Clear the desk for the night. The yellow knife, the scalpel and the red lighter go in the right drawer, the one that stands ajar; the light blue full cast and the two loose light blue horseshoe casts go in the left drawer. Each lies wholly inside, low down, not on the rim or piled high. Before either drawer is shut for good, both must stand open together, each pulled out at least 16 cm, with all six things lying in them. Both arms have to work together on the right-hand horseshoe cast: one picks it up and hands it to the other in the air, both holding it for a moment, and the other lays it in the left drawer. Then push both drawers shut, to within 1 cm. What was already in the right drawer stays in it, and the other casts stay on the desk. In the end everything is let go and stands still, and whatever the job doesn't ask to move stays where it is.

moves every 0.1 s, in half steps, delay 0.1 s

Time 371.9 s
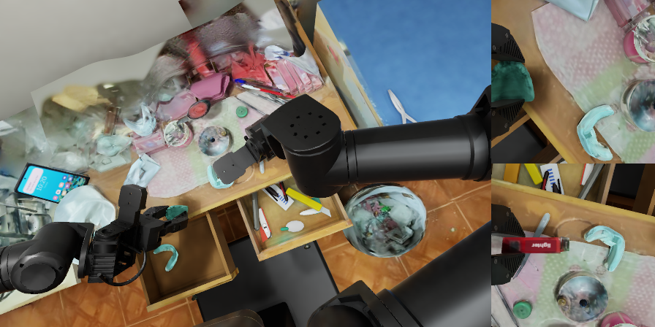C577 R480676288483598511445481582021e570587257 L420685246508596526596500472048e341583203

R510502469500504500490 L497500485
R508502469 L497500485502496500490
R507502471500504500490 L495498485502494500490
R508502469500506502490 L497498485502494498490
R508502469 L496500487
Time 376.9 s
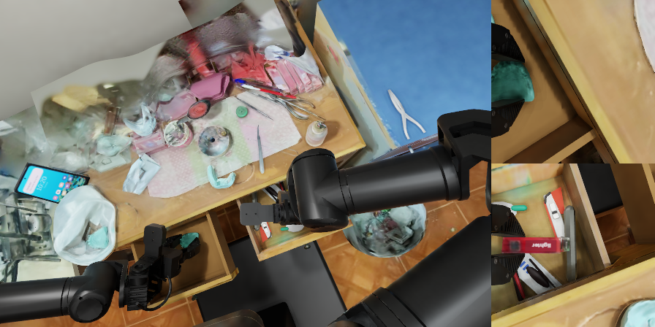C577 R491707249482598499496500600021e569597256 L418717226505596527599500484048e340609196

R498506500 L497502508
R498506500 L497502508
R498504500 L496502509
R498504500 L496502509
R500504500 L496502509
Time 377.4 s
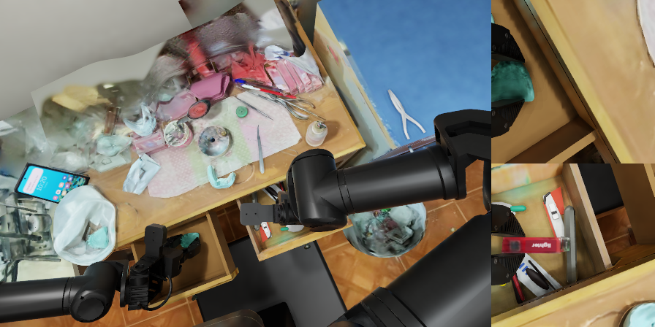C577 R491709249482598499497500600021e569598256 L418718225505596527599500484048e340610196

R500504500 L496502509
R500504500 L496502509
R498506502 L496502509
R498506502 L496504509
R500506500 L496504509
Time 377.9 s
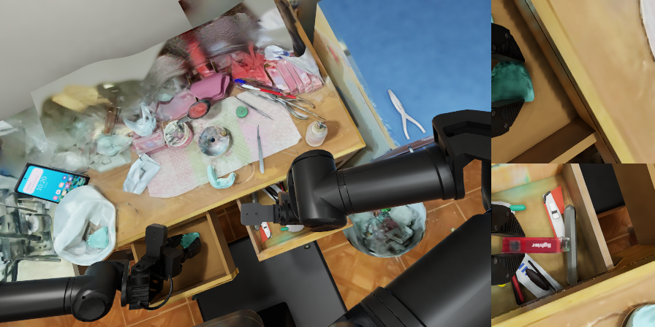C577 R491710249482598499497500600021e568598256 L418719226505596527599500484048e340610196

R500502500 L496502509
R498500500500502500514 L496500509502498500514
R498500500500502500513 L496498509502498500513
R498500502500500502510 L496498509502498500511
L496498509
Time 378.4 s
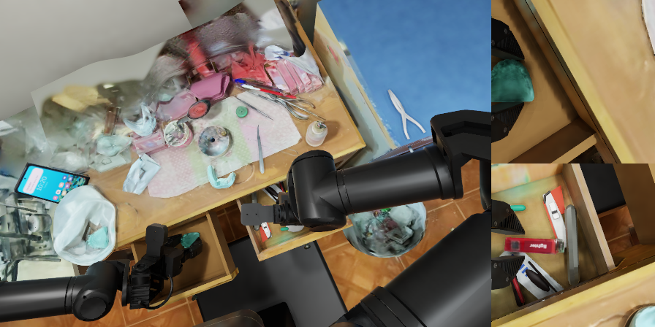C577 R490710249481598499497500600031e568599257 L418719226505596527599500484059e340610197

L497498508
L497498506
L499500504
hold
hold
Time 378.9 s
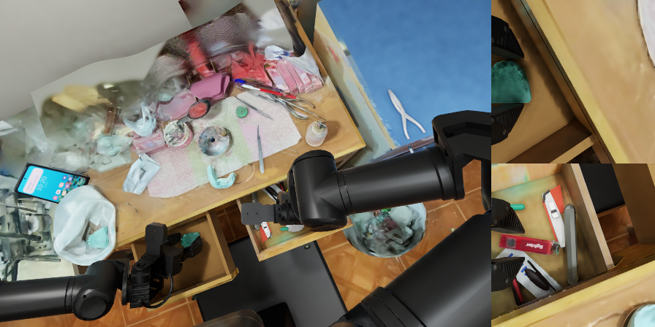C577 R491710249481598499497500600032e569598256 L418719227504596528599500485060e340610197

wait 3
R497488504500498498500 L500494500
R497478508 L500490500
R491470515504496501500 L500486498
R494470513504496501500 L500486498
R496470513504498499500 L500486500
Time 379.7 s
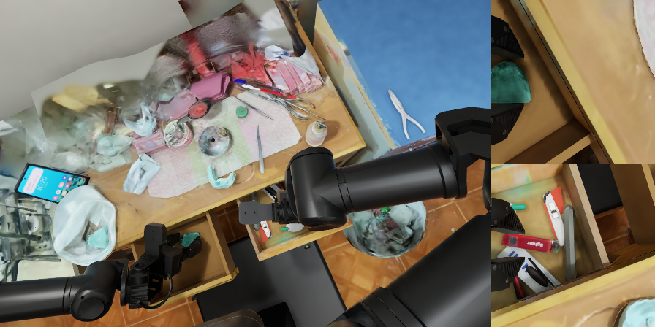C577 R490706250482598499495500600032e569597257 L418717227504596528599500485060e340609196

R496470513 L500486500
R493468515504496499500 L500486500
R496472513 L500488498
R493476517506500499500 L500486500
R493476519506504499500 L500484500
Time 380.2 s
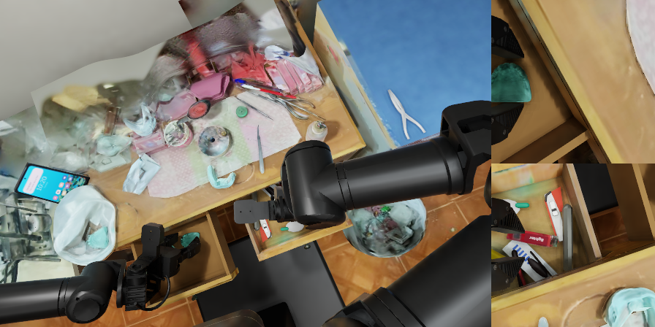C577 R490699252484599502495497600032e568595257 L417714227504596528599500485060e339608196

R490474523506502499500 L502482500
R489474525508502499500 L502482498
R492474523508504499500 L500482498
R492476521506504499500 L500484500
R491480527506508499500 L500482500
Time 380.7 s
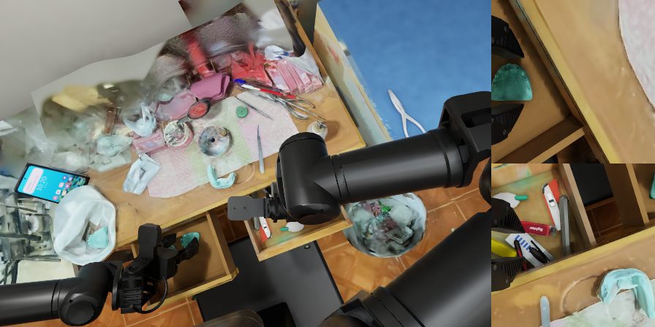C577 R488693256485599507498493600032e567593259 L418710227504596528599500485060e338605195

R488486532508512499500 L500478500
R488488532509514497500 L500476500
R488488530508514499500 L502476500
R489490525506510499500 L502482500
R492492523504514501500 L500478502
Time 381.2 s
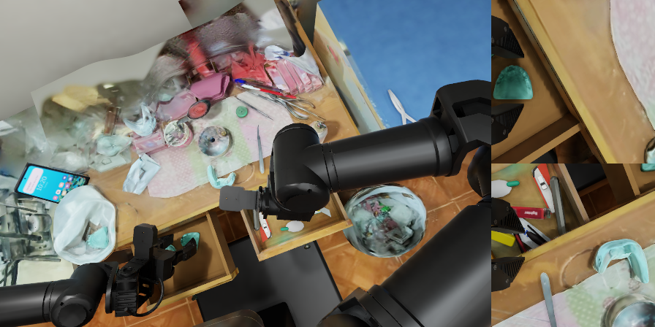C577 R487690263488598515510487599032e564593262 L418705227504596528599500485060e337602194

R489492526504520501500 L500472502
R490492531504524501500 L501468504501500496500
R490496521502514500500 L502480502
R493496517502516500500 L499480504500498498500
R493494519502522502500 L499474504499498496500
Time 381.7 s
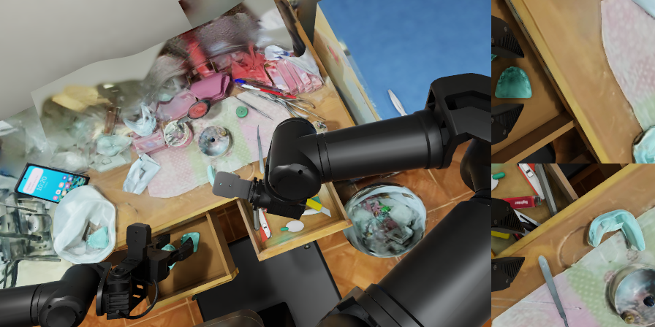C577 R485689268490598519527485595032e562593264 L417700227505596527599498486060e335599191

R494496521500522502500 L499468508499498494500
R498498514500514500500 L499478506
R495498515500516500500 L501480508501498496500
R493496517500522502500 L501476508499496494500
R494496519500524502500 L498470512499494492500
